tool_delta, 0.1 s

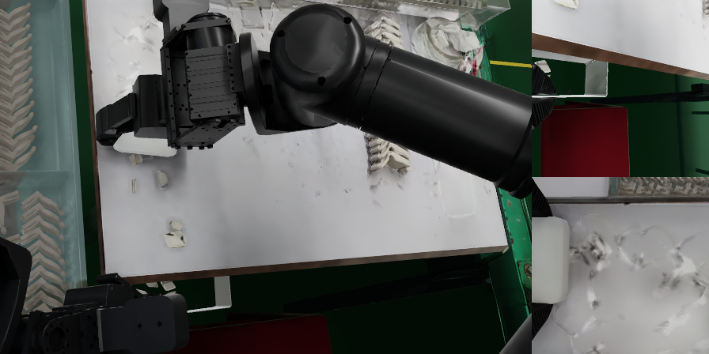R 168 695 270, -2 100 9, 99 1 14, 72. L 219 740 68, 75 64 18, 16 9 -98, 2. Camera 697, 41 86 30, 90 -43 0

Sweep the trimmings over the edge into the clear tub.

R484502500500500499460 L495501493500500500498
